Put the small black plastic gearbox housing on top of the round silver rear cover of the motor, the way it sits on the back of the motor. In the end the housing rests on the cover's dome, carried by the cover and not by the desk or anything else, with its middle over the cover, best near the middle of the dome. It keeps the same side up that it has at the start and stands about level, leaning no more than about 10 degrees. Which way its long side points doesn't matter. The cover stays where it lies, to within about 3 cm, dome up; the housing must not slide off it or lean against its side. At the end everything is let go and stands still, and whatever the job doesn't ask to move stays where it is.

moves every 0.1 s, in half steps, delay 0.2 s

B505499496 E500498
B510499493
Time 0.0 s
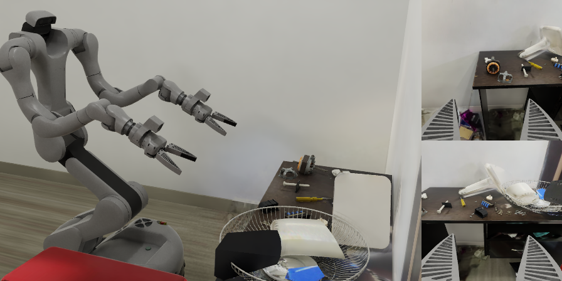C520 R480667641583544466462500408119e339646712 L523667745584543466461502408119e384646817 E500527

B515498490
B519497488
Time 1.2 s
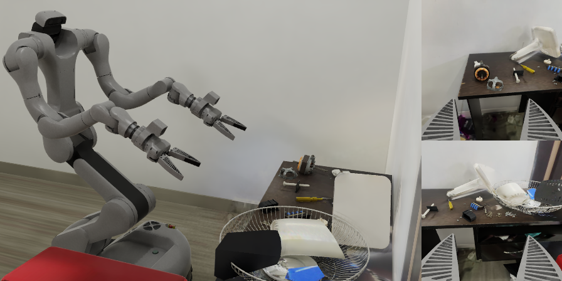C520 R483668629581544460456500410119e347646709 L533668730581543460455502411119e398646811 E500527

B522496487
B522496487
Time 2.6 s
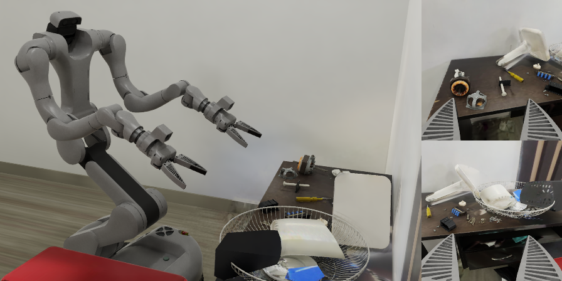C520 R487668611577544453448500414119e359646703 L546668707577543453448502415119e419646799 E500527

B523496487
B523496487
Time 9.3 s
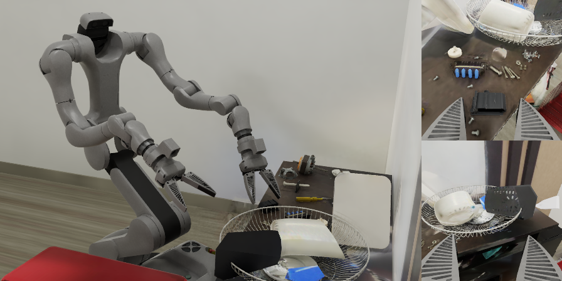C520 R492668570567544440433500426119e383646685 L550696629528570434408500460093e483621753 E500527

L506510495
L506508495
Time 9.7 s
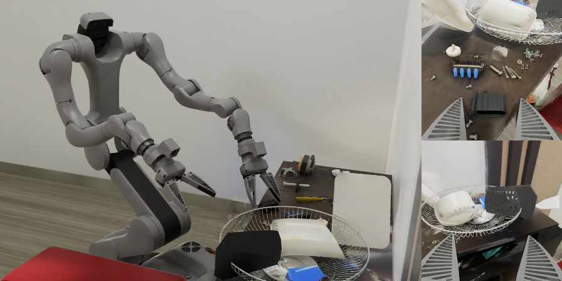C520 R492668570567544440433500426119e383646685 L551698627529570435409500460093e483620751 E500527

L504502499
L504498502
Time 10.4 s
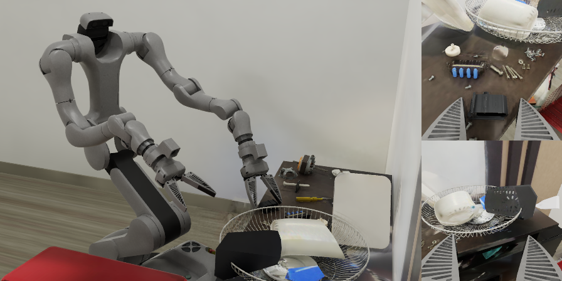C520 R492668570567544440433500426119e383646685 L551700626529570435409500459093e483618749 E500527

hold
hold
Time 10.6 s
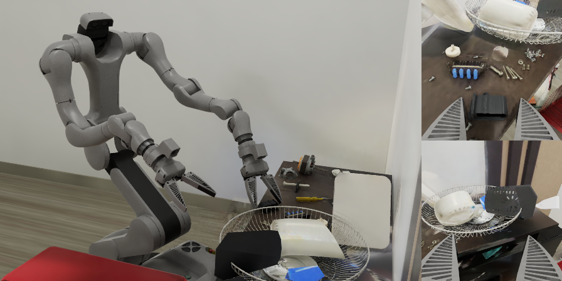C520 R492668570567544440433500426119e383646685 L551699626529570435409500460093e483618749 E500527

hold
hold
hold
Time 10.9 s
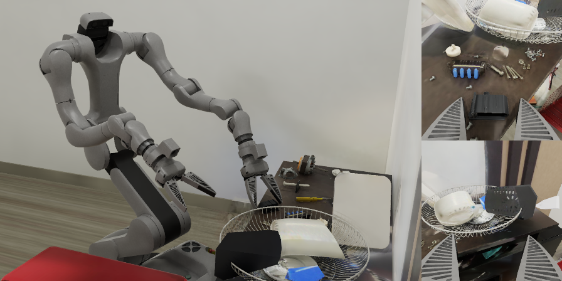C520 R492668570567544440433500426119e383646685 L551699626529570435409500459093e483618749 E500527

hold
L500498500500498500463
L500500500500498500463
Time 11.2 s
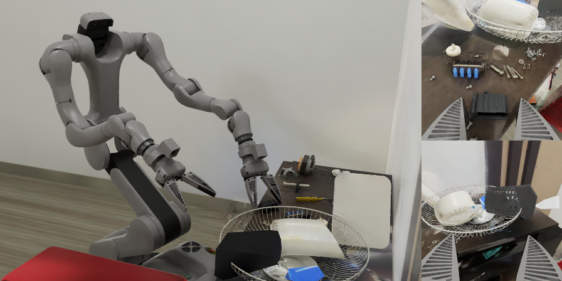C520 R492668570567544440433500426119e383646685 L551700626529570435409500459093e483619750 E500527

L497500497500500500480
L499500499500500500491
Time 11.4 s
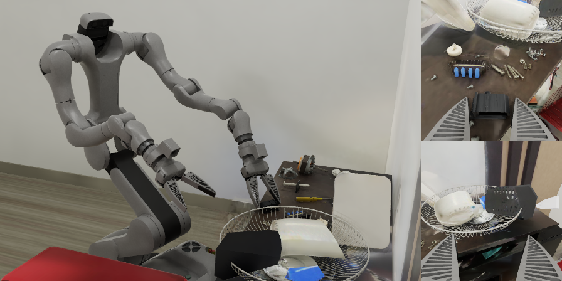C520 R492668570567544440433500426119e383646685 L552700627530570435409501459071e483619750 E500527

L499500499500500500491
L499498499500500500491
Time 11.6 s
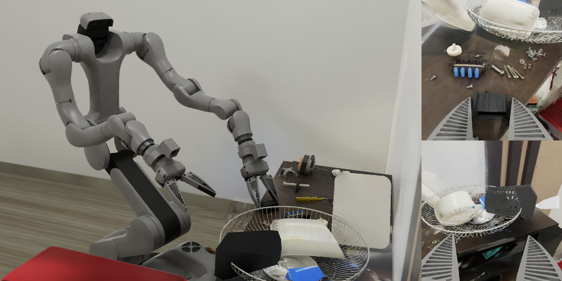C520 R492668570567544440433500426119e383646685 L552700626530570435409501459066e483619750 E500527

L504470513500494500490
L512442527500488500490
L518446549500480500490
L520464560500478500490
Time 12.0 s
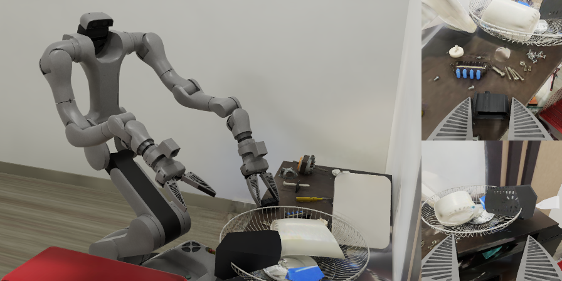C520 R492668570567544440433500426119e383646685 L552696628532570436410501456066e482620751 E500527

L516476564499478501490
L507484543499486501490
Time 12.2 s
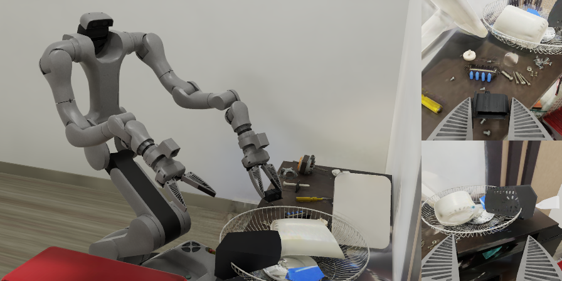C520 R492668570567544440433500426119e383646685 L555690633537570439414501450066e481624753 E500527

L507492543501484501490
L517490557500480500490
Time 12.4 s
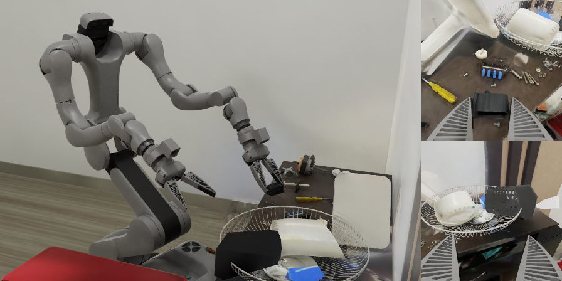C520 R492668570567544440433500426119e383646685 L558688639541570441417501444066e479628756 E500527

L521490567500478500490
L511496547501484501490
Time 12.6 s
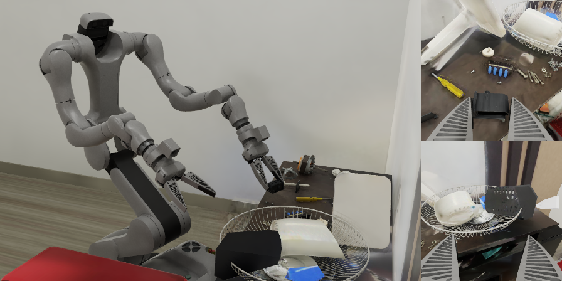C520 R492668570567544440433500426119e383646685 L559687644544570444421501439066e477630757 E500527

L509498546501484501490
L519496559499480501490
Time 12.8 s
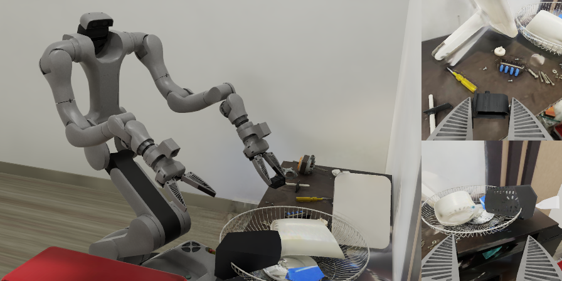C520 R492668570567544440433500426119e383646685 L561686650548570447426501433066e474633758 E500527

L524498570500476500490
L512500546500484500490
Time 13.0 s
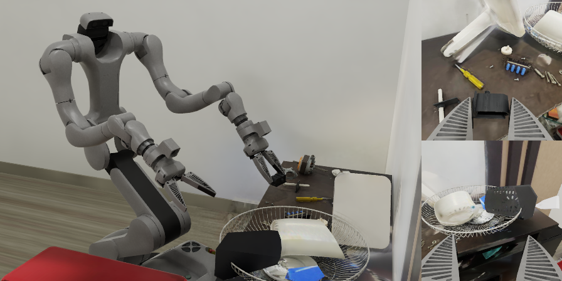C520 R492668570567544440433500426119e383646685 L563685655551570450430501429066e472635758 E500527

L509500543499486501490
L520500560500480500490
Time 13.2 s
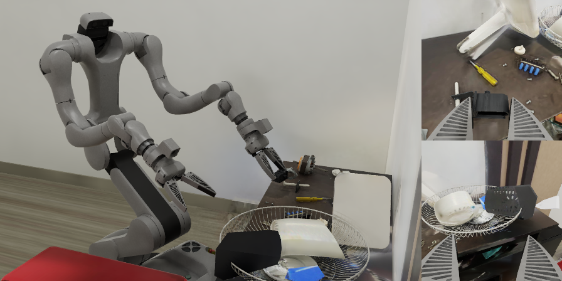C520 R492668570567544440433500426119e383646685 L566685661555570455436501423066e470637759 E500527

L525502572500476500490
L511502544500486500490
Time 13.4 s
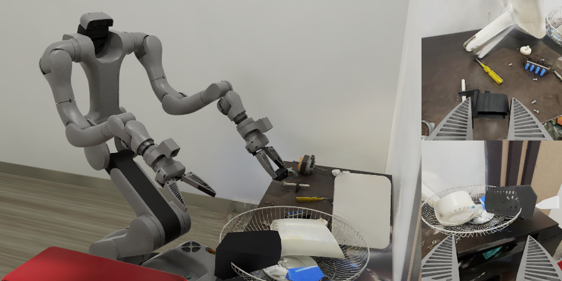C520 R492668570567544440433500426119e383646685 L568685666558570457440501420066e468638759 E500527

L512504546500486500490
L520504560500480500490
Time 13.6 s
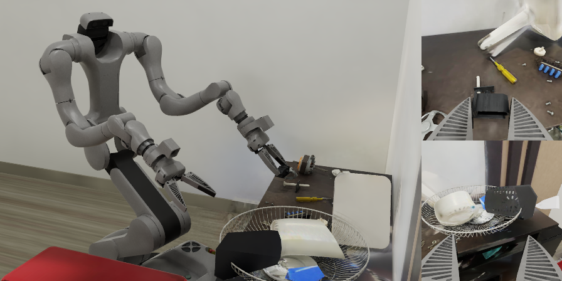C520 R492668570567544440433500426119e383646685 L570685672561570462446501416066e465640759 E500527

L527506571500476500490
L515502543499484501490
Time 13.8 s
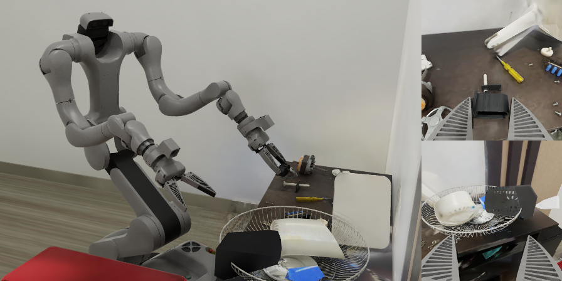C520 R492668570567544440433500426119e383646685 L572686678563570465451501413066e464641759 E500527

L515502540500486500490
L519502548500486500490
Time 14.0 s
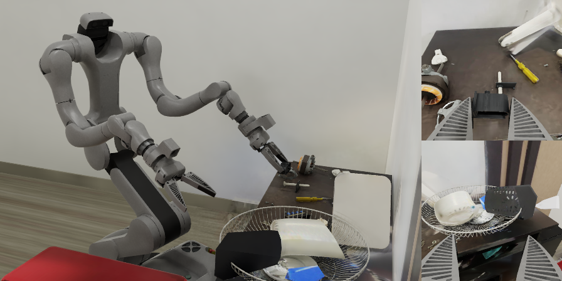C520 R492668570567544440433500426119e383646685 L574687684565570470458501409066e462642759 E500527

L522502548499488499490e497506514
L520502539499490499490e498506515
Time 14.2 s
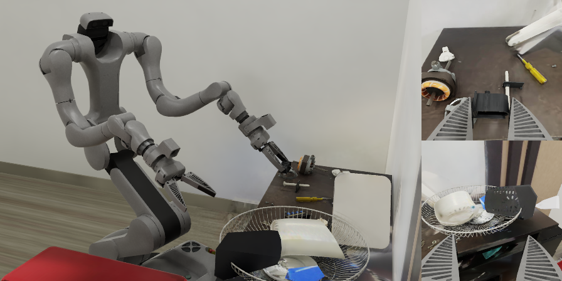C520 R492668570567544440433500426119e383646685 L575687688566571474462501407066e461642759 E500527

L516502532499492499490
L512500525
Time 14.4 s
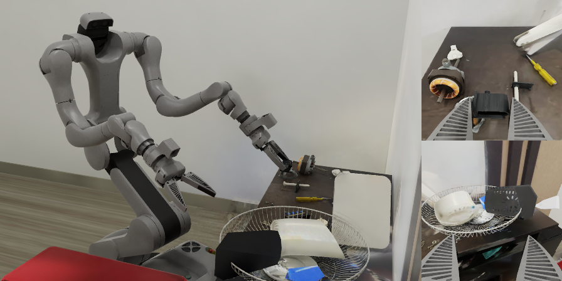C520 R492668570567544440433500426119e383646685 L577688693567570476466501406066e461643759 E500527

L509500519
L509500516
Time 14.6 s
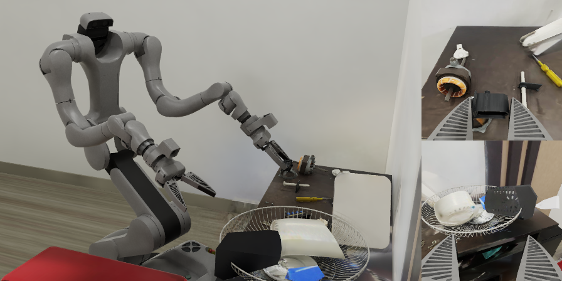C520 R492668570567544440433500426119e383646685 L579689696567570478468501405066e461643761 E500527

L509500513
L508498512
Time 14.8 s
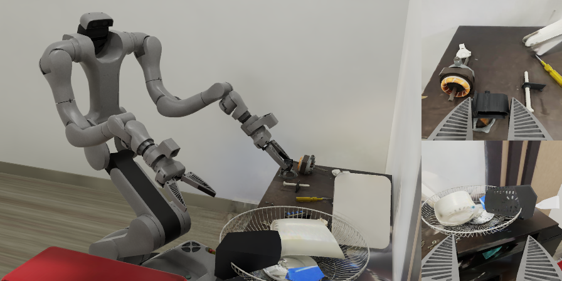C520 R492668570567544440433500426119e383646685 L579689698568570478468501405066e461644762 E500527

L508498512
L508498512
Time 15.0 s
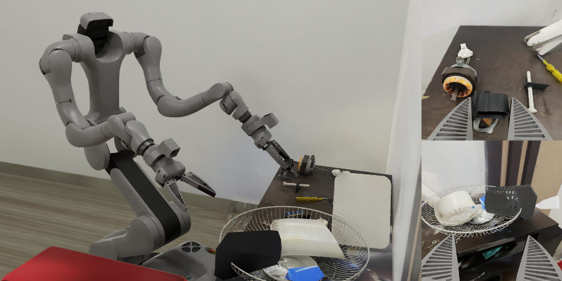C520 R492668570567544440433500426119e383646685 L580689699568570478468501405066e461644763 E500527

L507498510
L503498506
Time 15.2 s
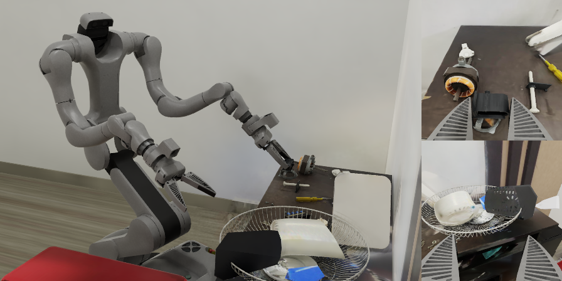C520 R492668570567544440433500426119e383646685 L581690700568570478468501405066e461644763 E500527

hold
L501496499
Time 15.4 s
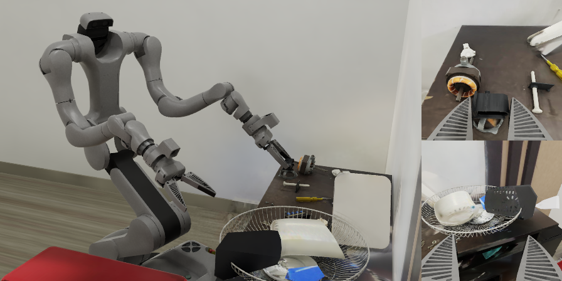C520 R492668570567544440433500426119e383646685 L581690701568570478468501405066e461644764 E500527

L501496499
L501494499
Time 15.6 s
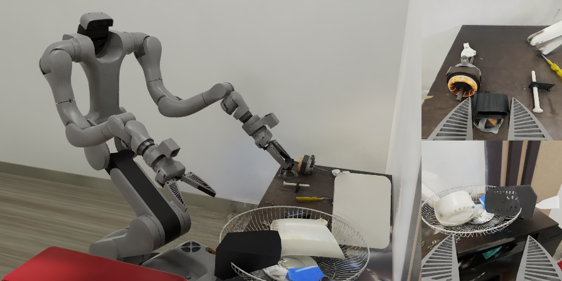C520 R492668570567544440433500426119e383646685 L581690701568570478468501405066e461644764 E500527

L501496499
hold
hold
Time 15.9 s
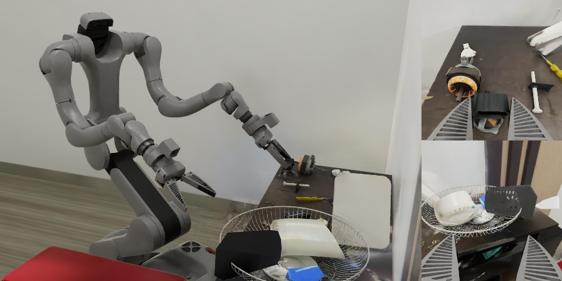C520 R492668570567544440433500426119e383646685 L581690701568570478468500405066e461644764 E500527

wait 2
L500504503
L498508507
L498510510
L500510508
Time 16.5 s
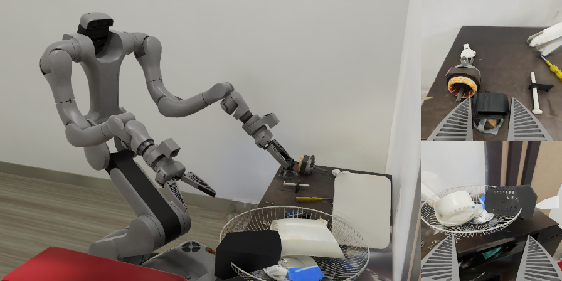C520 R492668570567544440433500426119e383646685 L581690701568570477468500405066e461644765 E500527

L500508506
L499508501
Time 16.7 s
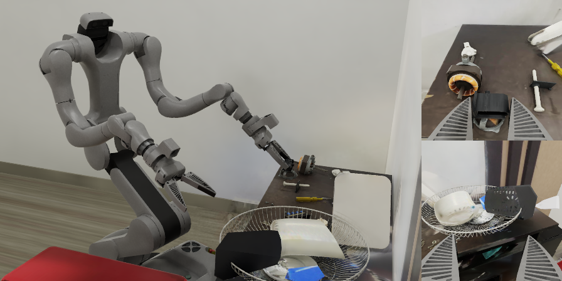C520 R492668570567544440433500426119e383646685 L581691702568570477468500405066e461645765 E500527

L500508500
L499506499
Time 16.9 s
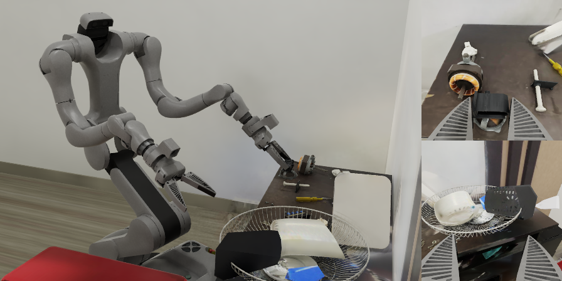C520 R492668570567544440433500426119e383646685 L581692702568570477468500405066e461645766 E500527

L497506500
L499506501
